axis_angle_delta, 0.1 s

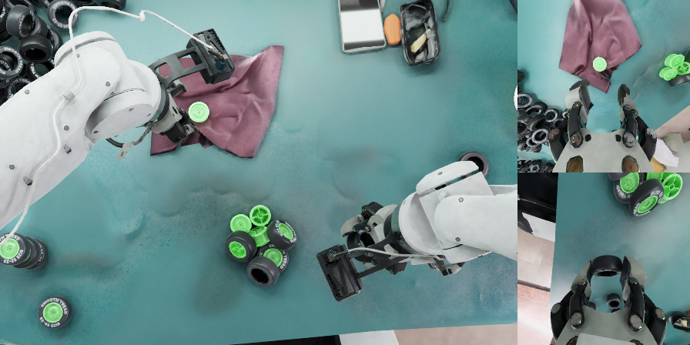R 238 -142 77, -11 33 -94, 95 32 1, 50. L 460 116 113, 11 -23 -97, -91 -42 0, 49. Camera 225 17 960, 16 -1 -99, -9 -100 0

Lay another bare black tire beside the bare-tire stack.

right position: -2.9 -5.3 0.0; rotation: -0.86 -0.18 -0.48 13.4; gripper: 3.5
left position: -1.2 -0.9 -0.2; rotation: 0.88 0.39 0.28 2.2; gripper: 4.9
